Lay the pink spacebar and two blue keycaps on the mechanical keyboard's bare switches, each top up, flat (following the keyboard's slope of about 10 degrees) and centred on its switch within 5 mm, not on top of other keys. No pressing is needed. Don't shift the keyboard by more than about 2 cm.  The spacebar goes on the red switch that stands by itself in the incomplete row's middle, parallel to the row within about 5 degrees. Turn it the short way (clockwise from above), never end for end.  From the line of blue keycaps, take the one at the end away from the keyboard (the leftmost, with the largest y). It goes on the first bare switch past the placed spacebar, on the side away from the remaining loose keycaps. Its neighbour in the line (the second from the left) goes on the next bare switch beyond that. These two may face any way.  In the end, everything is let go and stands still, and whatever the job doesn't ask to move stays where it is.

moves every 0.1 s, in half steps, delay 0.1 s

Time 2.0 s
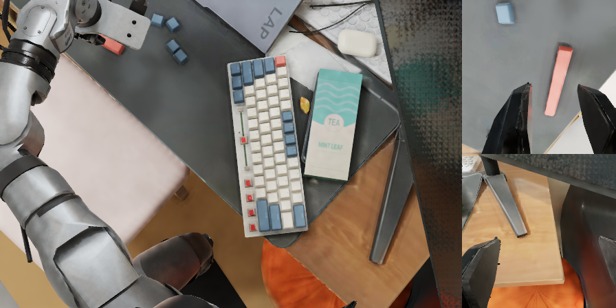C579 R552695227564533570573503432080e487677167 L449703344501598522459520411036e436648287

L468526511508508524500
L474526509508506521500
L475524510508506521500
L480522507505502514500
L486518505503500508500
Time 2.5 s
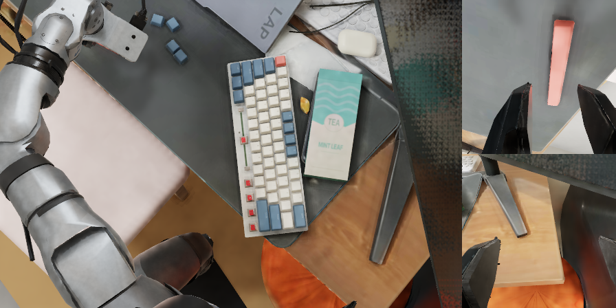C579 R552695227564533570573503432080e487677167 L445709345489596527451519415036e437650288

L485516503
L488514504
L488516504
L487516502501500504500
L490508503
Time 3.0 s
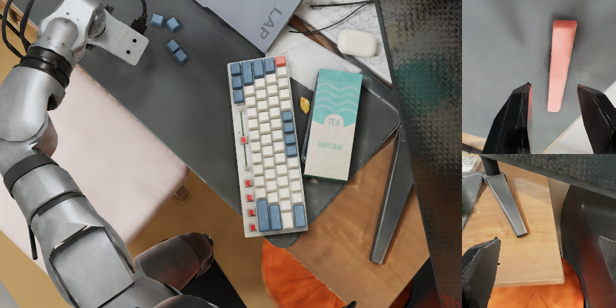C579 R552695227564533570573503432080e487677167 L444713346487595528450518415036e439653288

L491502501
L494500502
L494500502
L494500502
L496500501
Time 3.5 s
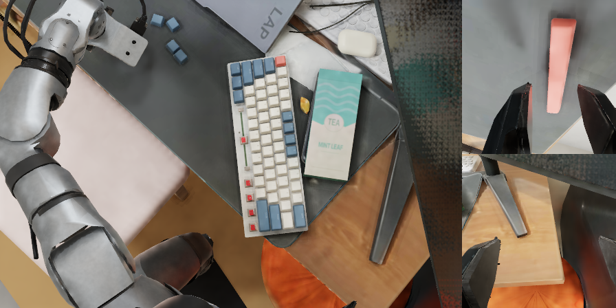C579 R552695227564533570573503432080e487677167 L444713346486595528450518415036e439653288

L496500501
L496500501
L496500501
L496500501
L496500501
L494500502
L494500502
L496500501
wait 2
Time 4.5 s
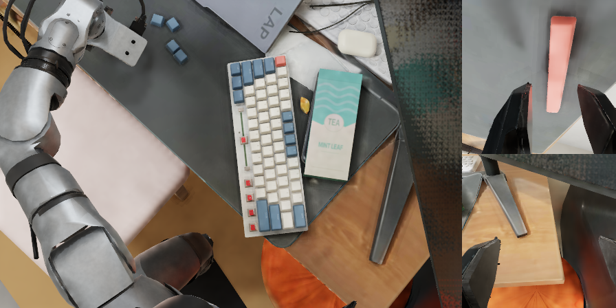C579 R552695227564533570573503432080e487677167 L443714346486595528450518415036e439654288

L497506500
L496514498500496500500
L496518498
L494510499
L494510502
L496512501
L496510501
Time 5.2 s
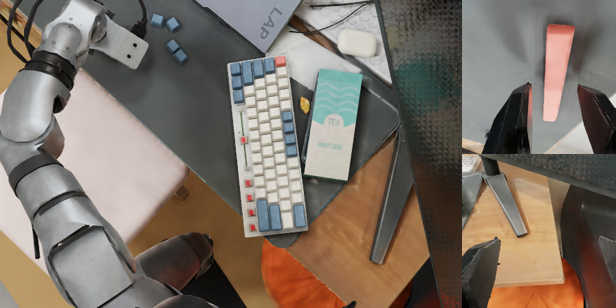C579 R552695227564533570573503432080e487677167 L443717346486595528451518415036e440655288

L494508499
L497506500
L497506500
hold
hold
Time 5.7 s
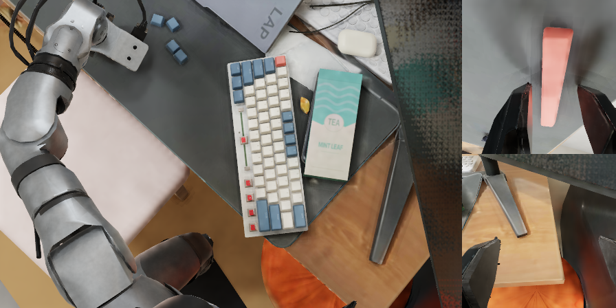C579 R552695227564533570573503432080e487677167 L443718346486595528451518415036e440656288

hold
hold
L500500500498498501494
L500500500498498501494
L499500498498500501488
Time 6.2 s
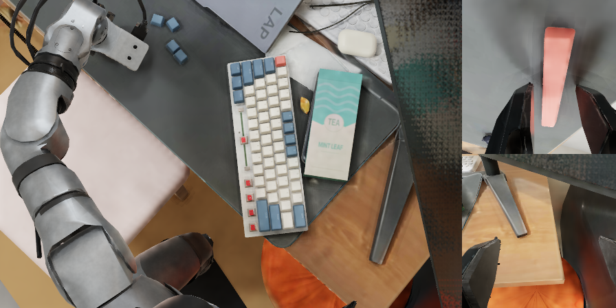C579 R552695227564533570573503432080e487677167 L443718346486595528452518414031e441656288

L496500498498500501488
L499500498500500500488
L497500500500500500488
L497500500500500500490
L498498501500498500491
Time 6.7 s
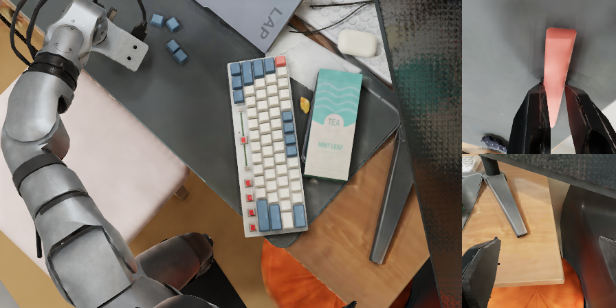C579 R552695227564533570573503432080e487677167 L443719346485595527451517414016e441657288

L500498500500500500495
L500498500500500500495
L500500500500500500494
L498498501500498500504
hold
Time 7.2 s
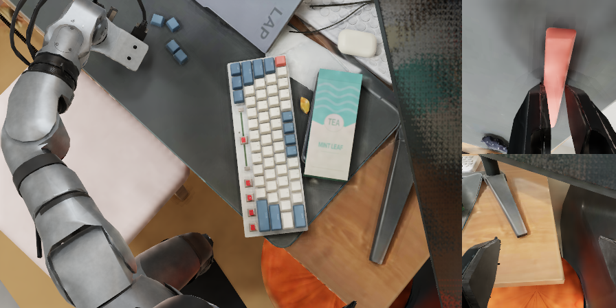C579 R552695227564533570573503432080e487677167 L443718346486595528451517414016e441656288

hold
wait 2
L502488499
L503476498
L521462488500508497500
L537452483504514495500
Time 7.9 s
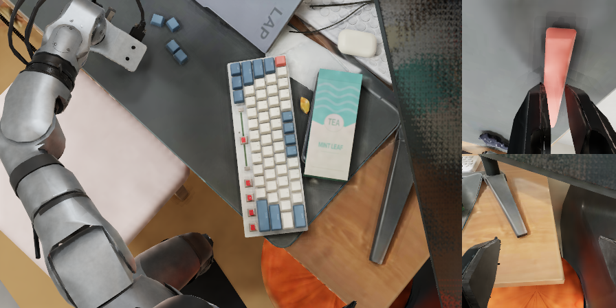C579 R552695227564533570573503432080e487677167 L442717345484595526451516414016e439655288

L560454471506522491500
L580460464506528488500
L578466471505526486500
L580468474507526485500
L579472470508526487500
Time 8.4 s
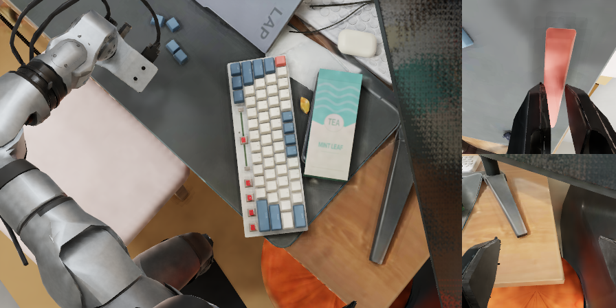C579 R552695227564533570573503432080e487677167 L451710336490595529438517424016e432646284

L578476461507530490500
L577478459509530491500
L573482457509530491500
L570486457507530493500
L569490455507528493500
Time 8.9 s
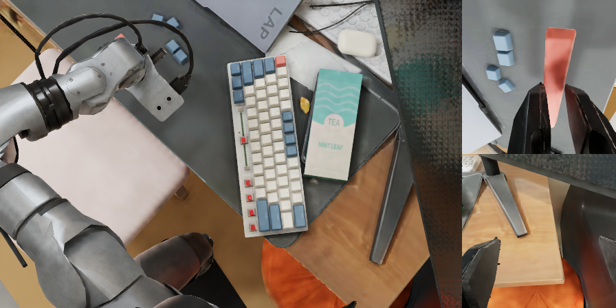C579 R552695227564533570573503432080e487677167 L469706325503594533422523442016e431644283

L570492454505530494500
L569494452505530494500
L565496450505530494500
L566498447504530495500
L564500449504530495500
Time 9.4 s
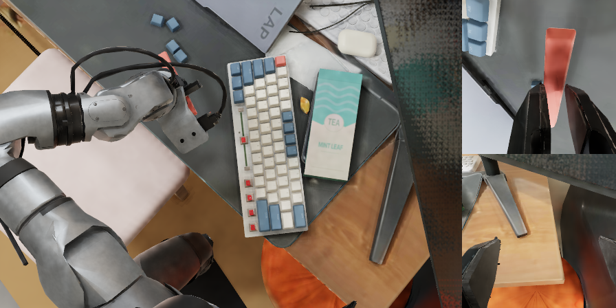C579 R552695227564533570573503432080e487677167 L483704316514593535413529460016e433644285

L560506447502528496500
L555514440500528497500
L552516442502528499500
L524520458498520504500
L521516465501516504500
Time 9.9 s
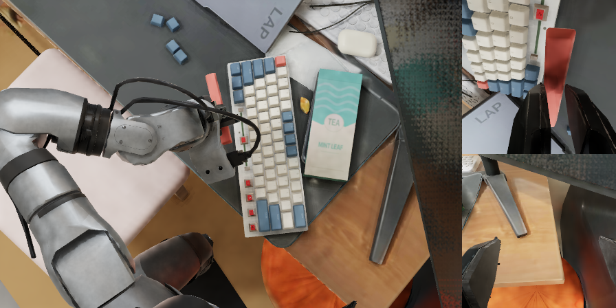C579 R552695227564533570573503432080e487677167 L498704305527591533408534481016e440648289

L527512468501516502500
L538506467503518498500
L527508473503516500500
L520504480502512499500
L517506485502506499500
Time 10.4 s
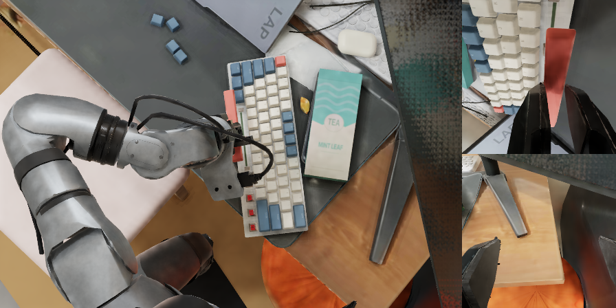C579 R552695227564533570573503432080e487677167 L503707299529591531406533491016e443655290

L516508488
L518508487
L513508491
L515508489
L515508489
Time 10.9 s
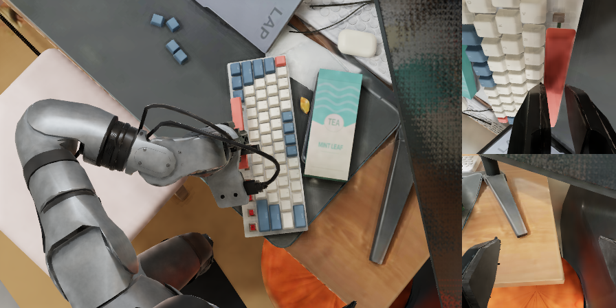C579 R552695227564533570573503432080e487677167 L506709297529591531406533491016e445659289

L513504491
L509500496
L508496497
L508496497
L508494494
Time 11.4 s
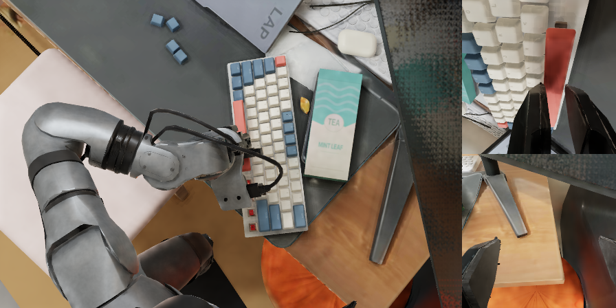C579 R552695227564533570573503432080e487677167 L506710297528591531406532491016e446661289

L508494494
L508494494
L508494494
L508494494
L508496497
L508496497
L506496498
L506496498
L506496498
L505498496
L505498496
L506496498
L505498496
L505498496
L505498496
L505498496
L505498496
L503498498
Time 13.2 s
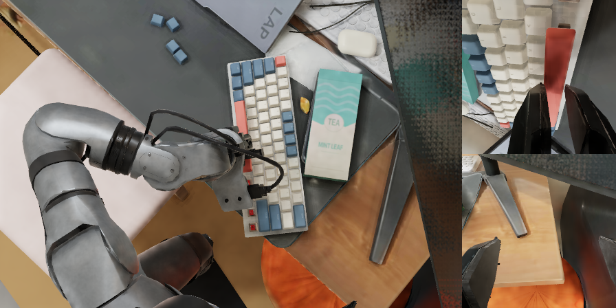C579 R552695227564533570573503432080e487677167 L507710296529591531406533492015e446661289

L503498498
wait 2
L501504502
L501510502
L500512503
L498514501500500503500
L498514501
L498512501
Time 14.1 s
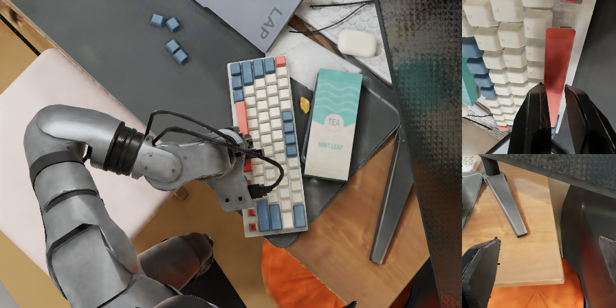C579 R552695227564533570573503432080e487677167 L507712296529591531406533491015e446662289

L500508503
L501506502
L500504500
hold
hold
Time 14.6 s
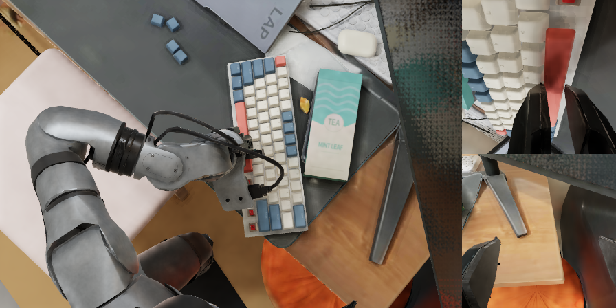C579 R552695227564533570573503432080e487677167 L507713297529591531406533491015e446663289

hold
L500500500500500500514
L500500500500500500509
hold
hold
hold
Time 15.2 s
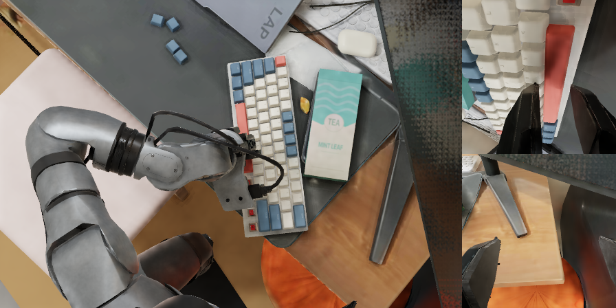C579 R552695227564533570573503432080e487677167 L507713297529591531406533491025e446662289

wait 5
L497490502500500500511
L496480505500500500511
L486466522498494501506
L479462535497488502500
L469468552497482502500
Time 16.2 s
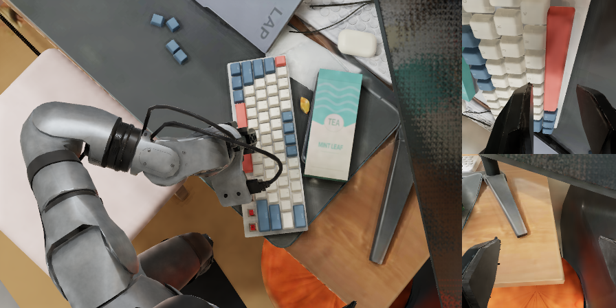C579 R552695227564533570573503432080e487677167 L505710299527591532406532490035e445660289

L466474562496480501500
L469482562497480500500
L471484566497480500500
L469490569497480500500
L462492577497478500500
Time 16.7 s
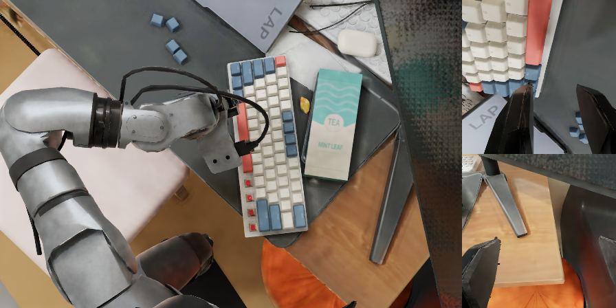C579 R552695227564533570573503432080e487677167 L497706312521592533407529477035e441651290

L474492553499484498500
L474492553499484498500
L470494564500480500500
L459496579498476501500
L472496557500482500500
